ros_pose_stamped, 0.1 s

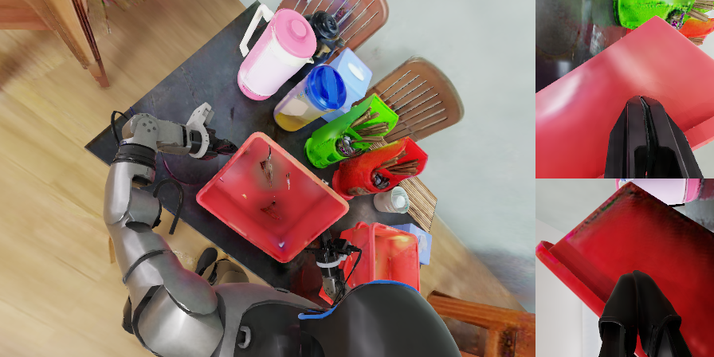R 223 -216 160, 85 50 17, 5 23 -97, 0. L 325 73 162, 33 -89 -31, 12 -28 95, 0. Camera 68 234 713, 34 -40 -85, 20 -85 49
right_pose: {position: {x: 0.2232, y: -0.2161, z: 0.1597}, orientation: {x: -0.533, y: 0.366, z: -0.320, w: 0.693}}
right_gripper: {position: 0.0000}
left_pose: {position: {x: 0.3255, y: 0.0730, z: 0.1617}, orientation: {x: 0.795, y: 0.149, z: 0.097, w: 0.580}}
left_gripper: {position: 0.0000}

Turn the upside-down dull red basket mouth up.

right_pose: {position: {x: 0.2304, y: -0.2103, z: 0.1509}, orientation: {x: -0.516, y: 0.392, z: -0.285, w: 0.706}}
left_pose: {position: {x: 0.3195, y: 0.0555, z: 0.1568}, orientation: {x: 0.796, y: 0.179, z: 0.042, w: 0.577}}
